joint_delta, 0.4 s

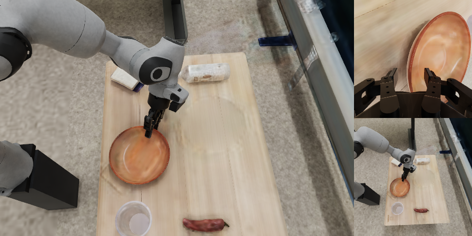R joints 21 34 -2 -111 -23 114 20, 491 92 45, -30 -50 -81, -40 -71 58, 45. Camera 558 -309 931, 3 45 -89, 100 -8 -1

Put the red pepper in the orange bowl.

R488472510539513459458499
